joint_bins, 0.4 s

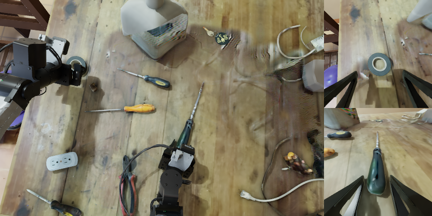R joints 3 114 30 54 14 7, 420 -252 15, 85 -21 -49, -23 -97 1, 55. L joints -7 148 133 -39 0 0, 634 153 71, 58 -7 -81, -12 -99 0, 97. Camera 385 -163 744, 21 -1 -98, 11 -99 4

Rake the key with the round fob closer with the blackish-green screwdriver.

127 137 131 133 127 129 141 128 128 128 128 128 128 253
